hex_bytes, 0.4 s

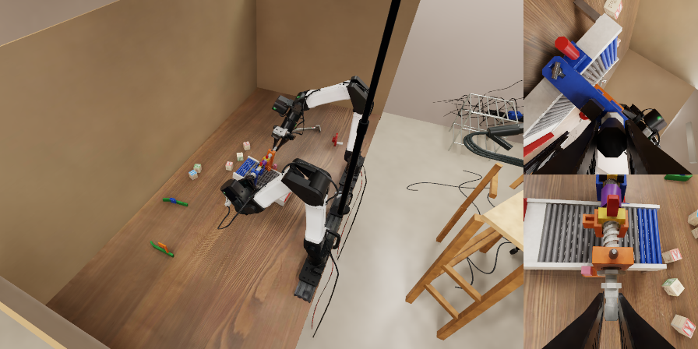R 62 900 1040, -47 78 -42, -84 -24 48, 14. L -53 904 843, 9 29 95, -45 -85 29, 23. Camera 1046, 0 72 70, 100 0 0

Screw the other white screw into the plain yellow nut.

7E280764A79978779FB487FB89F6387EC80791C97D
